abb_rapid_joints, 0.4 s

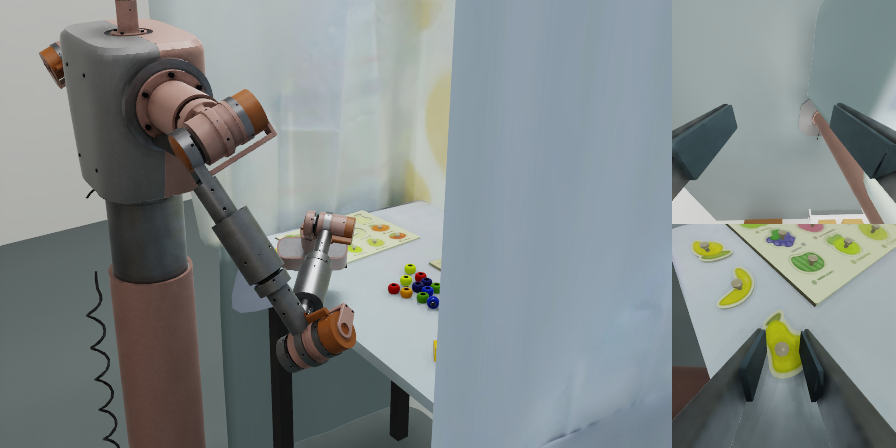R joints 112 -61 -131 -112 45 63 -10, 341 -109 20, 38 59 -71, 84 -54 0, 28. L joints -114 -86 102 -109 -12 133 -20, 446 414 90, -3 0 -100, 3 -100 0, 78. Camera -524 -1581 860, 49 78 -39, 85 -53 0
T_ROB_R: MoveAbsJ [112.3,-61.0,-130.8,-111.7,45.2,62.8,-10.0], vmax, fine, tool0;
T_ROB_R: g_MoveTo 27.7;
T_ROB_L: MoveAbsJ [-113.7,-85.8,102.3,-109.1,-12.2,132.5,-19.6], vmax, fine, tool0;
T_ROB_L: g_MoveTo 78.0;

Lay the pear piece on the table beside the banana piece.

T_ROB_R: MoveAbsJ [112.2,-61.3,-129.6,-112.9,45.3,64.4,-9.7], vmax, fine, tool0;
T_ROB_R: g_MoveTo 28.2;
